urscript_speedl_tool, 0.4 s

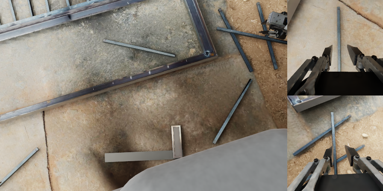R 444 1072 515, -35 87 34, 23 -28 93, 31. L -505 1095 -34, 29 91 30, 71 0 -71, 36. Camera 1181, 0 97 23, 100 0 0

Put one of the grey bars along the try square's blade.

speedl(in_tool([-0.010, -0.006, 0.022, 0.04, -0.04, 0.01]), a=5) # right
rq_move(180) # right
speedl(in_tool([-0.008, 0.002, 0.023, 0.00, 0.00, 0.00]), a=5) # left
rq_move(165) # left
